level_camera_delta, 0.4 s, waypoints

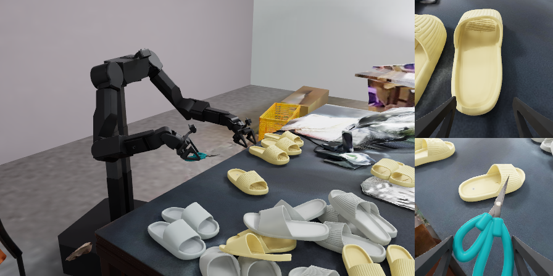R -46 646 1548, 79 60 11, 13 1 -99, 72. L 237 745 1943, 55 58 -60, -73 0 -68, 72. Camera 795, 0 34 94, 100 0 0

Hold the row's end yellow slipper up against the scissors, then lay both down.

R500500500500500500478 L505499505501501500528
